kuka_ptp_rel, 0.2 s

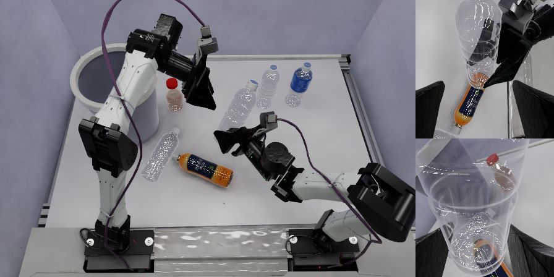R joints 50 79 25 58 16 34, 285 -13 202, 83 55 3, 47 -68 -56, 64. L joints -22 118 131 -81 62 37, 329 26 311, -16 -89 -43, -90 -4 43, 86. Camera -168 46 964, 49 -1 -87, -1 -100 0

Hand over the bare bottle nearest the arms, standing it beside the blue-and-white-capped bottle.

R: PTP_REL {A1 0.06, A2 -0.27, A3 0.18, A4 -0.59, A5 0.18, A6 0.07}
R: GRIP(48.0)
L: PTP_REL {A1 -0.03, A2 -0.83, A3 -1.44, A4 1.42, A5 -0.20, A6 -0.65}
L: GRIP(86.2)
